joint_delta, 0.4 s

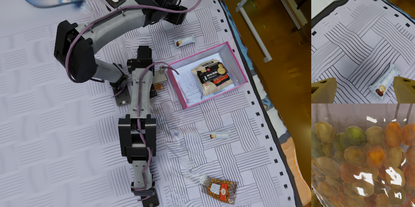R joints 74 130 103 -63 -2 66, 116 186 21, -3 0 -100, 13 -99 0, 84. L joints 27 74 57 -31 -7 -17, 309 413 181, 53 42 -73, 70 -71 10, 62. Camera 105 -24 804, 4 15 -99, 96 -28 0

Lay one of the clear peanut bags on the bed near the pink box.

R500528515505513510494 L500500500500500500501
